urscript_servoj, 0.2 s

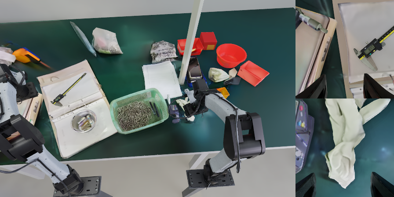R joints 4 90 58 -42 -3 -11, 323 -278 63, 26 6 -96, 27 -96 1, 66. L joints 32 106 102 -57 5 10, 399 535 203, 47 17 -87, 34 -94 -1, 45. Camera -134 -27 882, 57 -2 -82, -6 -100 -2
servoj([0.0764, 1.5727, 1.0075, -0.7328, -0.0438, -0.1971]) # right
rq_move(84) # right
servoj([0.5528, 1.8471, 1.7853, -0.9995, 0.0958, 0.1788]) # left
rq_move(137) # left

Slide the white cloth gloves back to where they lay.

servoj([0.0806, 1.6396, 0.9840, -0.6774, -0.0466, -0.2026]) # right
rq_move(85) # right
rq_move(136) # left
